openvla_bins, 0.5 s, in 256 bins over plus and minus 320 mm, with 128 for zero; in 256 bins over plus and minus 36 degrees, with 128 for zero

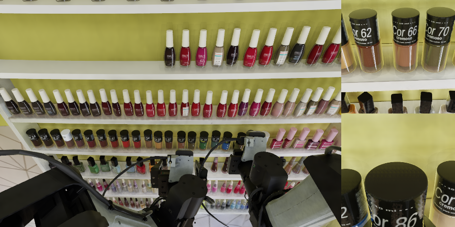R 215 100 604, 3 -50 87, 100 0 -3, 28. L 23 146 559, 3 -44 90, 100 3 -2, 98. Camera 505, -1 -77 -63

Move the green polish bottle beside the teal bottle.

128 125 137 128 128 128 46 128 128 128 128 128 128 254
